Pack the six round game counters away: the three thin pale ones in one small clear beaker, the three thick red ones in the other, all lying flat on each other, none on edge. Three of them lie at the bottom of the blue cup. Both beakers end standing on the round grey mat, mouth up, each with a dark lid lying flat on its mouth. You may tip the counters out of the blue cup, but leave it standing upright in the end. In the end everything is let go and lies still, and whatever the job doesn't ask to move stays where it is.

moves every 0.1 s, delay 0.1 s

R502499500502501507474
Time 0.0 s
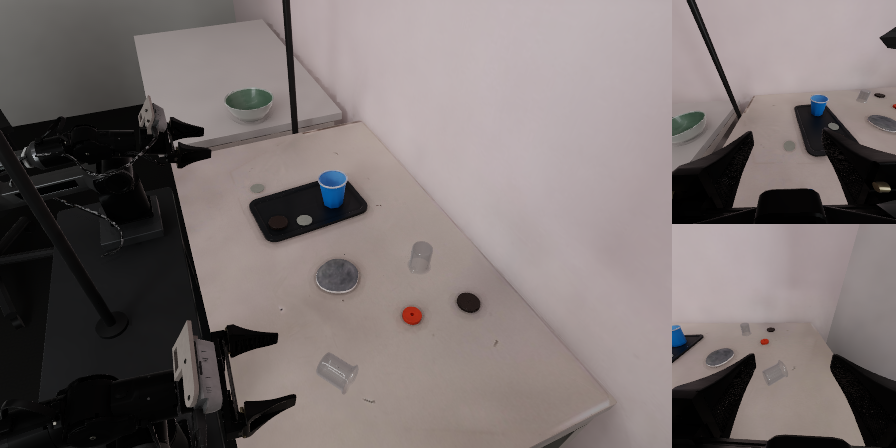C543 R485635321593516533534497406094 L427635462589526537538500408094

R504499500504502515474
R506497500506504520487
R508492500507505521500
R509492500507506522500
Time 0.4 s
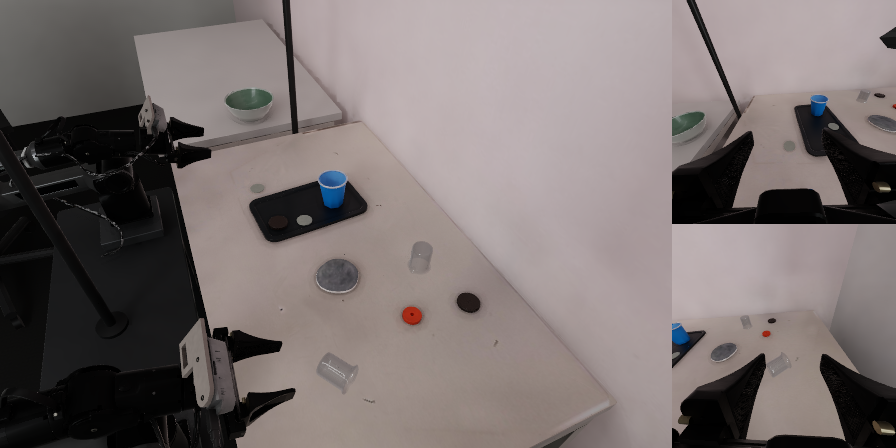C543 R486636322589532532531508405069 L427635462589526537538500408094

R510493501506506522500
R511494502506506522500
R512495503506507522500
R513497504506508522500
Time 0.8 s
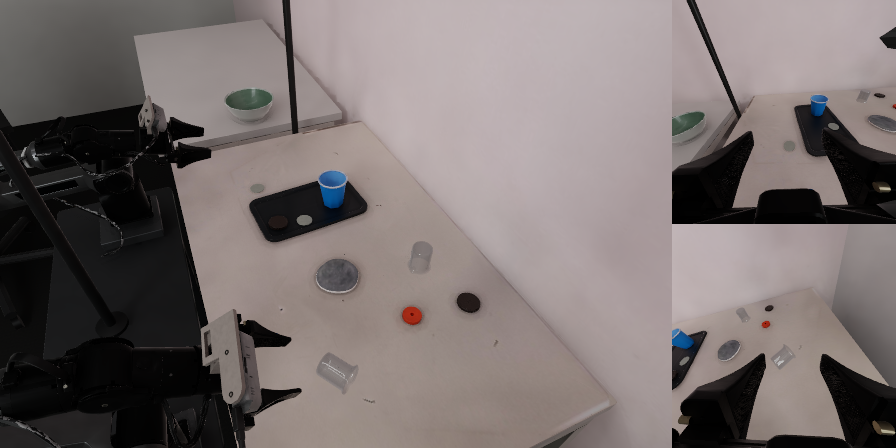C543 R487636322581550530524519405069 L427635462589526537538500408094

R513498504506508522500
R514500504504508522500
R514500504503507521500
R513502505504508522500
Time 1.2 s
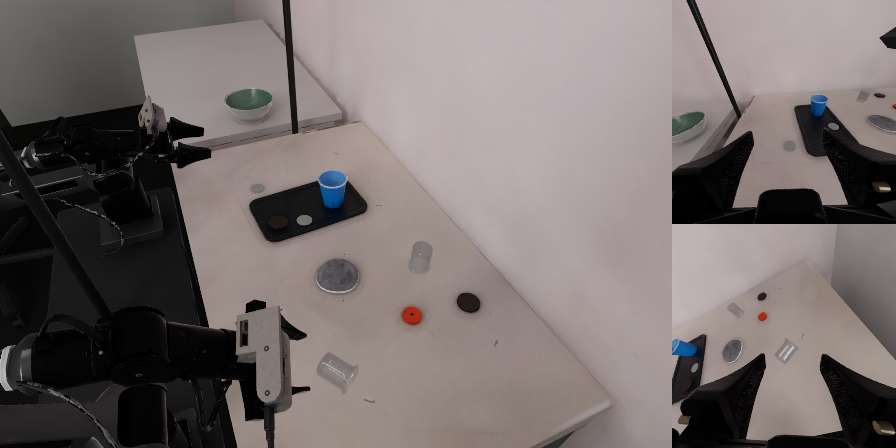C543 R491637324569567527509530405069 L427635462589526537538500408094

R513503506504509522500
R513504506504509523500
R512504506504509523500
R511505506503509523500
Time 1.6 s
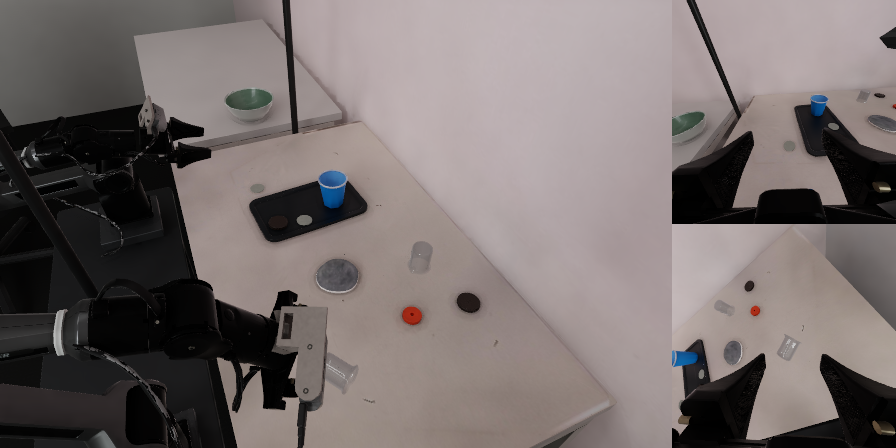C543 R495639326553581525492534406069 L427635462589526537538500408094

R510507507503510523500
R509507506503510523500
R508508506503510524500
R507508507502509524500
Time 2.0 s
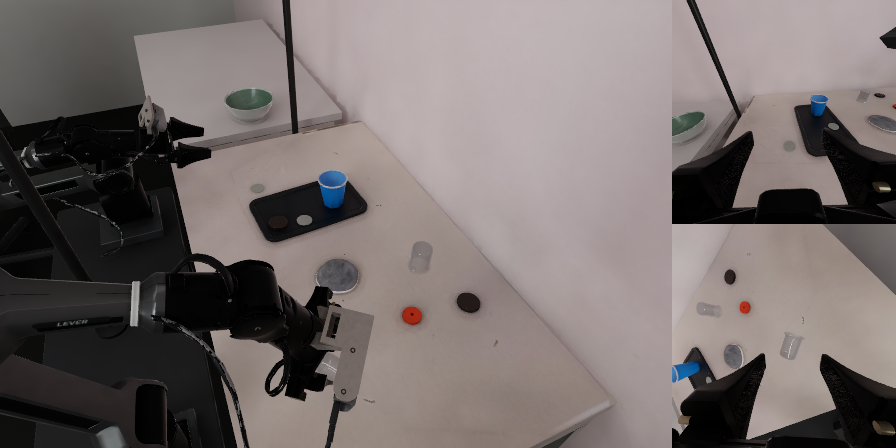C543 R500642329534591523474533409069 L427635462589526537538500408094

R505508507502509524500
R503508506502510525500
R502508506501510525500
R500509506501509526500
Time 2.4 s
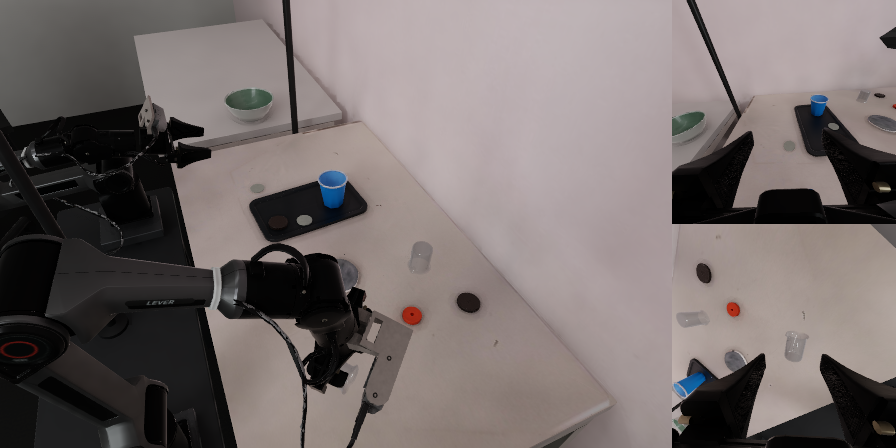C543 R505647332515596522457526414069 L427635462589526537538500408094

R497508506501509525500
R492502503501506519500
R487501501500503515500
R485500500500501512500
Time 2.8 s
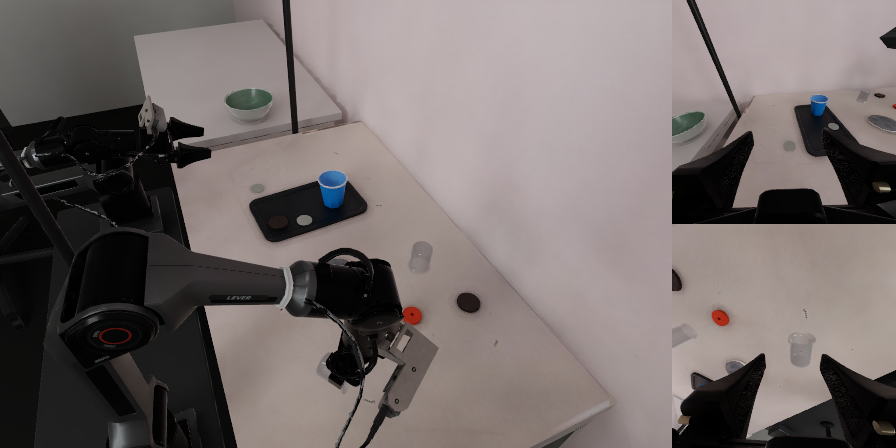C543 R509653335497598521444516419069 L427635462589526537538500408094

R484500499500500510500
R484498499501500510500
R484496500501499509500
R484496500501499509500
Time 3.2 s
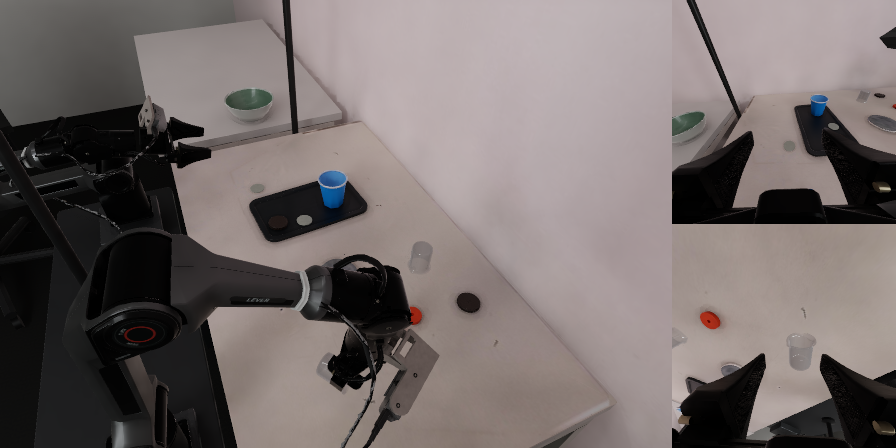C543 R509656336493598521443513419069 L427635462589526537538500408094

R485496500501499509500
R485494499501499508500
R486491499501499507500
R486488498501499506500
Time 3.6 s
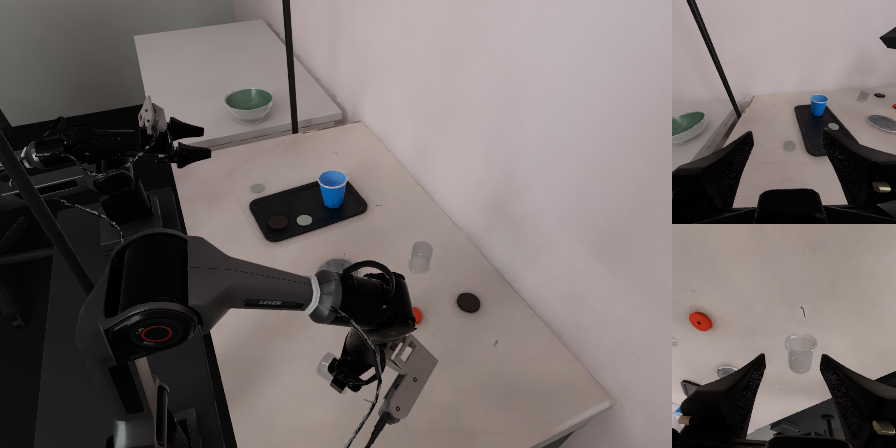C543 R508659336489597521442511419069 L427635462589526537538500408094

R486487498501499505500
R486487498501499505500
R486487498501499505500
R486487498501499505500
R486487498501499505500
R486487498501499505500
R486487498501499505500
R488489498501499504500
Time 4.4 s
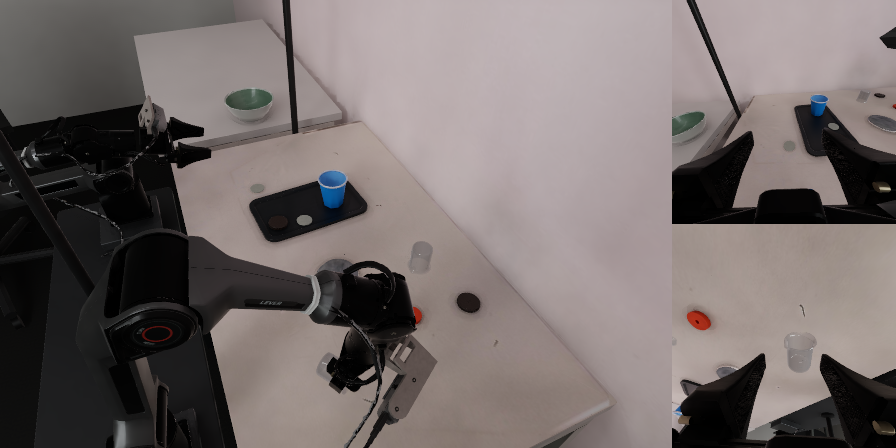C543 R507659336488597521442510419069 L427635462589526537538500408094

R491493499500499504500
R493495499500499503500
R493496499500499503500
R493496499500499503500
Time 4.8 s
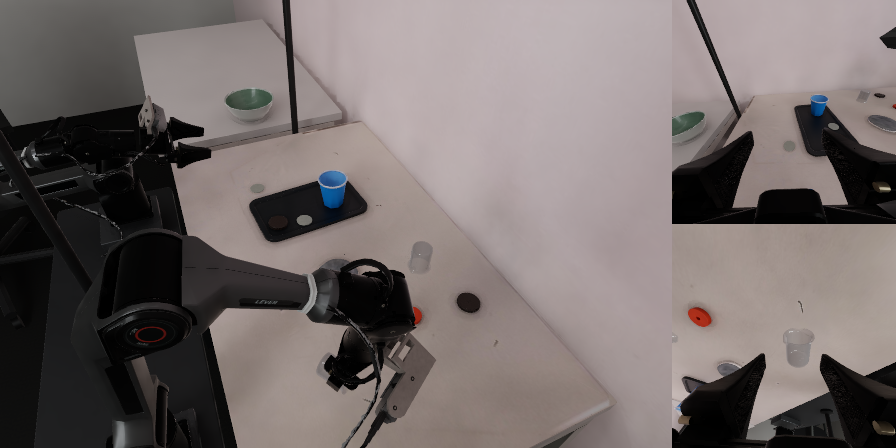C543 R507657336487597522442510419069 L427635462589526537538500408094

R493496499500499503500
R492496499500499503500
R492496499500499503500
R493496499500499503500
R493496499500499503500
R492496499500499503500
R492496499500499503500
R493496499500499503500
R493496499500499503500
R492496499500499503500
R492496499500499503500
R486507500499498508500
R479517501499498513500
R475524501499497516500
R473526502499497517500
R476519501499497514500
R479516501499497511500
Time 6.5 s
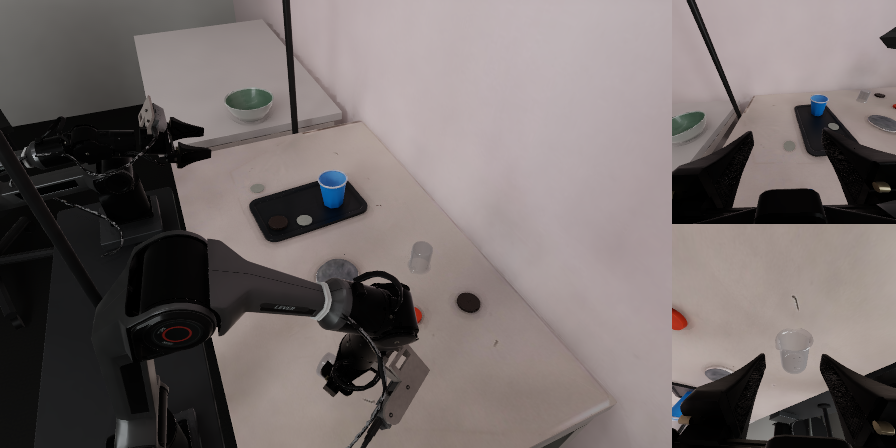C543 R503665337476595521441503419069 L427635462589526537538500408094

R481514501500497508500
R482513502500498507500
R484509502500498506500
R484508502500498506500
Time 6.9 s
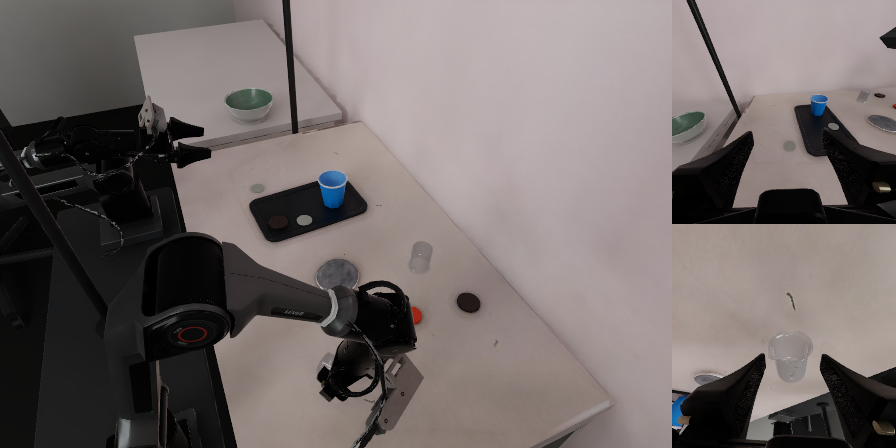C543 R502668337474594521441502419069 L427635462589526537538500408094

R484508501500497506500
R483509502499497506500
R483509502499497506500
R483509502499497506500
